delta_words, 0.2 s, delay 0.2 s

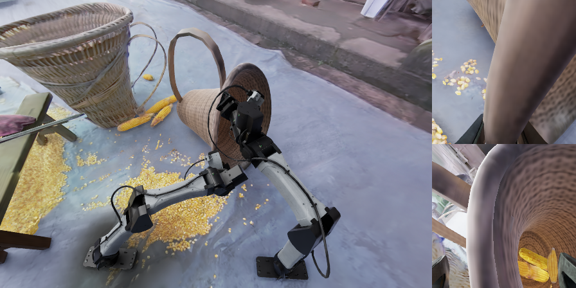R 72 405 538, -13 2 99, 77 63 9, 80. L 20 689 444, -10 48 87, 93 -27 26, 22. Camera 900, 2 77 63, 100 -2 0

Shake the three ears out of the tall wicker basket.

R left 10 up 16 near 7 tipaway 1 ccw 1 tipleft 2 open 1 L close 22
